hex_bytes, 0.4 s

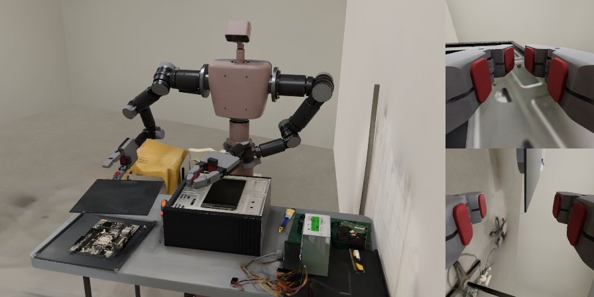R -590 908 2078, -33 25 -91, -8 -97 -24, 106. L -125 742 1618, -54 11 -83, -84 -1 55, 23. Camera 912, 0 34 94, 100 0 0

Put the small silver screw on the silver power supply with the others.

800800800800800800001800800800800800800B92
